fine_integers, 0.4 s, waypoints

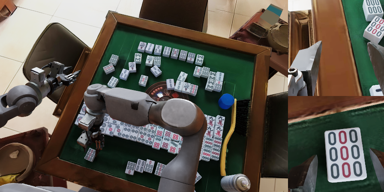R 231 132 9, -58 6 -81, 11 99 -1, 51. L 549 300 131, 81 -14 -57, -17 -99 0, 44. Camera 148 -132 992, 38 10 -92, 26 -96 0
23148,13227,922,-1415,-25177,-318,5144,54854,30037,13063,27091,-2320,14097,4379

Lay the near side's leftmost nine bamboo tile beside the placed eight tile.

22896,13381,-388,-1495,-25058,-402,4915,54867,30062,13082,27083,-2300,14116,4451
